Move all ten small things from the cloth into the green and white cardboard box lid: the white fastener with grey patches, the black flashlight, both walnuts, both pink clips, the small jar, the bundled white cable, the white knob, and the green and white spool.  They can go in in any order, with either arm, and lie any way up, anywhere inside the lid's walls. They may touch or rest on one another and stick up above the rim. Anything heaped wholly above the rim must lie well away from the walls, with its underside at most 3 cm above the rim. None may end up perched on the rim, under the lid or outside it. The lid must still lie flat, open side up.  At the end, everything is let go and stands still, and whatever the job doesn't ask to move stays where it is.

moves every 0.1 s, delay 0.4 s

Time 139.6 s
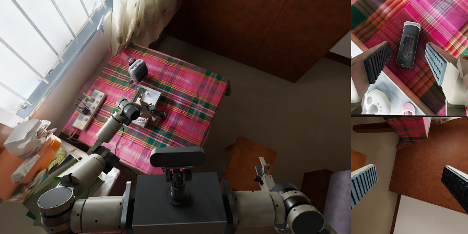C570 R612793296497538592498408538077e664734195 L474808368547587516532500405046e407755300

L502503500
L502503500
L502503501
L501503501
L501502500
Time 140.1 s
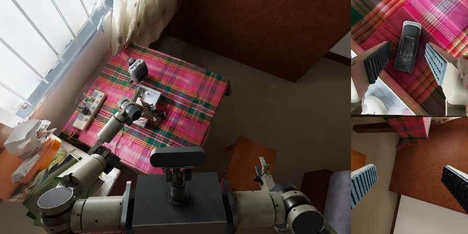C570 R612793296497538592498408538077e664734195 L475810368547587516532500405046e408755300

L501502500
L501502500
L502502500
L502502500
L501502500
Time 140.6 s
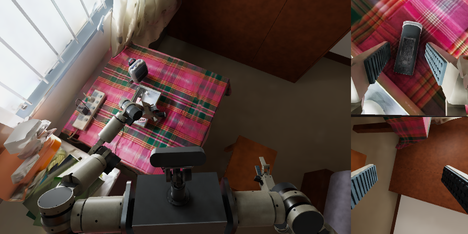C570 R612793296497538592498408538077e664734195 L476812368547587516532500405046e409754300

L501502501
L501502501
L501502500
L501502500
hold
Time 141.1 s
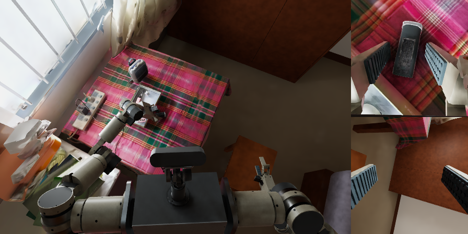C570 R612793296497538592498408538077e664734195 L477813368547587516532500405046e409754300

hold
hold
hold
L501500500500500500460
L501500500500500500460
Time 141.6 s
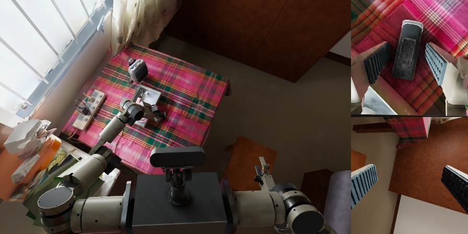C570 R612793296497538592498408538077e664734195 L477814368547587516532500405046e410754300

L500500500500500500466
L500500500500500500476
L500500500500500500476
L500500500500500500476
L500494500
L500488500
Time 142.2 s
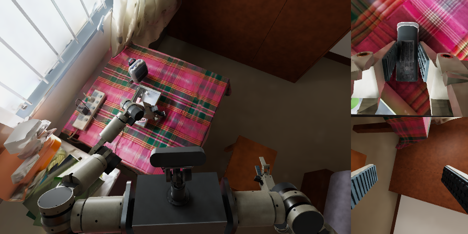C570 R612793296497538592498408538077e664734195 L477814368547587516532500405025e410754300

L500486500
L500486500
L500488501
L500488501
L500486500
L500486500
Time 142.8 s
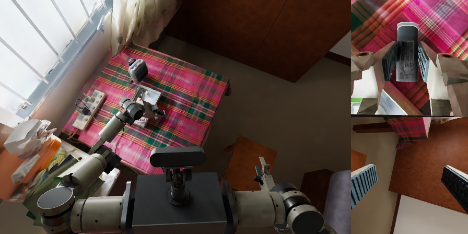C570 R612793296497538592498408538077e664734195 L477809368547587516532500405025e410753300

L500486501
L500488501
L500494500
hold
hold
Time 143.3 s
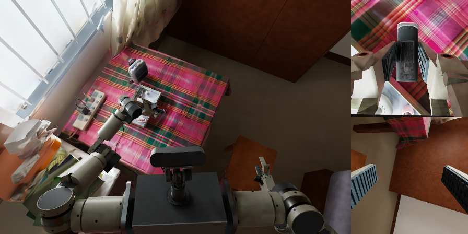C570 R612793296497538592498408538077e664734195 L477802368547587516532500405025e410751302

hold
L498501508502498499490e497502499
L489502529506492495490e488509497
L477502548511486491490e478517494
L468500554514484491490e473520491
L466498547513486492490e475517491
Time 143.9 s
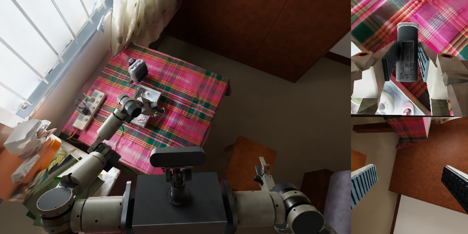C570 R612793296497538592498408538077e664734195 L477800369548586517533500406025e409750302

L475497529508491495490e483511494
L489500510503496498490e494504498
L498500502
hold
hold
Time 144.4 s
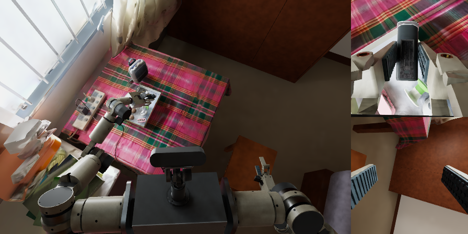C570 R612793296497538592498408538077e664734195 L464799392551573546555513417025e399758299

hold
L500504500
L500508500
L500510500
L500509500
L500507499
L500507499
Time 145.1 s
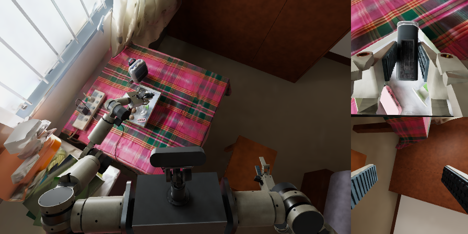C570 R612793296497538592498408538077e664734195 L462800394551571548557514419025e397759298

L501507500e508502498
L501505500e509502498
L501504499
L500505500
L500505500
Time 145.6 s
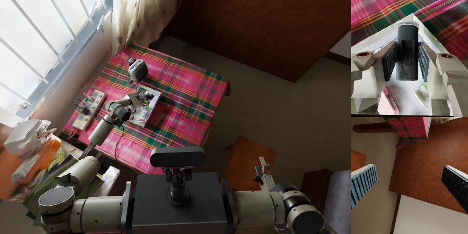C570 R612793296497538592498408538077e664734195 L462804394551571548557514419025e398760297

L500503500
L500503500
L500503500
L500503500
L500502500
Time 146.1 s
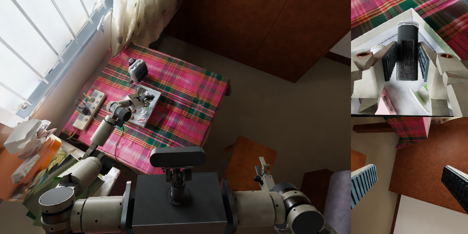C570 R612793296497538592498408538077e664734195 L462807394551571548557514419025e400762296

L500502500
L500503500e506501499
L500503499e506501498
L501502499
L500502500
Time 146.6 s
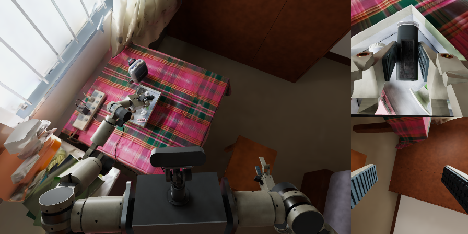C570 R612793296497538592498408538077e664734195 L462808394551571548557514419025e400762295

L500502500
L500502500
L500503500
L501502500
hold
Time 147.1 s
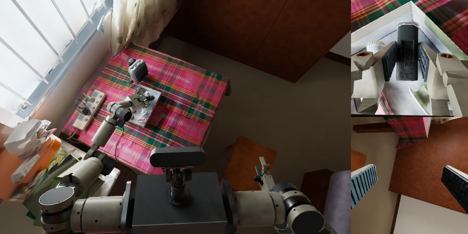C570 R612793296497538592498408538077e664734195 L462809394551571548557514419025e401762295

hold
hold
hold
L500500500500500500521
L500500500500500500521
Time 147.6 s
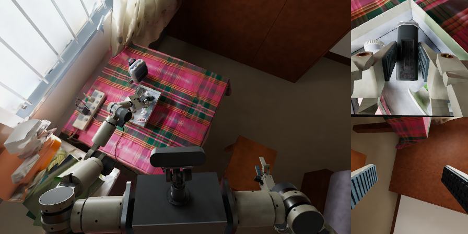C570 R612793296497538592498408538077e664734195 L462810394551571548557514419025e401763295

L500500500500500500519
L500500500500500500505
hold
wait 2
L500494500
L500488500
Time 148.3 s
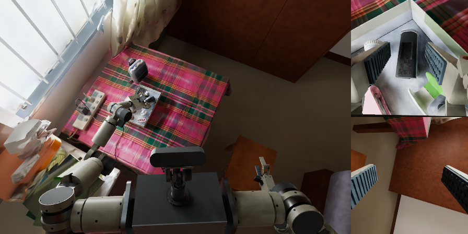C570 R612793296497538592498408538077e664734195 L462810394551571548557514419045e401762295

L500486500
L500486500
L500486500
L499486501
L500486501
L500489500
L500495500
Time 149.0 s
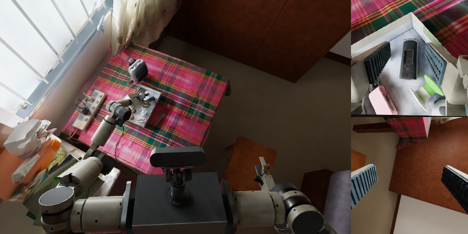C570 R612793296497538592498408538077e664734195 L462804393551571548557514419045e401761296

hold
hold
hold
L499499497498500501500e500498502
L496498488495501502500e499496503
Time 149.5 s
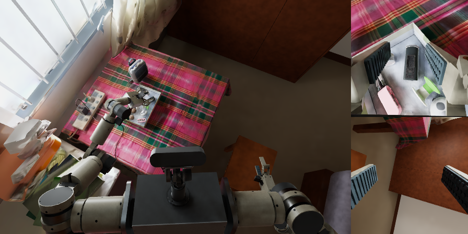C570 R612793296497538592498408538077e664734195 L462799394551571548557514419045e401760297

L492495478491501503500e498496503
L487493470488500504500e497495504
L484491466488500506500e496494504
L481491465488500507500e496494504
L480491466489500507500e497494504
L482492473492500506500e498496503
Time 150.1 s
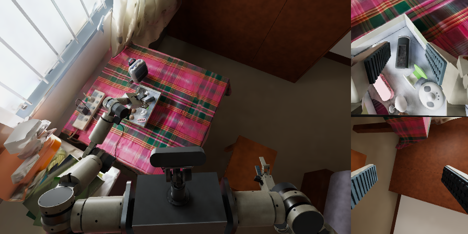C570 R612793296497538592498408538077e664734195 L459798386549578539556507417045e400758298

L489494485495500504500e498497502
L496497495e499499501
hold
hold
hold
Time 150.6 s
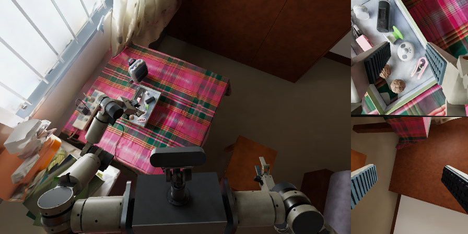C570 R612793296497538592498408538077e664734195 L450794369539589523555497417046e399756300

hold
hold
hold
hold
hold
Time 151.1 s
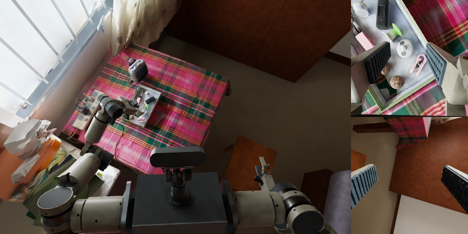C570 R612793296497538592498408538077e664734195 L450793368539590522555496417046e399755300

hold
hold
hold
hold
hold
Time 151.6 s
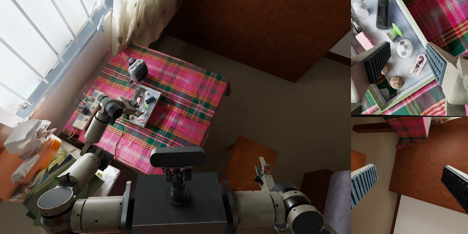C570 R612793296497538592498408538077e664734195 L450793368539590522556496417046e399755300

hold
hold
hold
hold
hold
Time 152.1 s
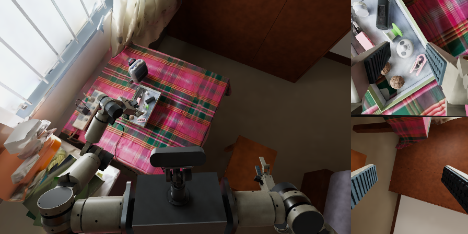C570 R612793296497538592498408538077e664734195 L450793368539590522556496417046e399755300

done
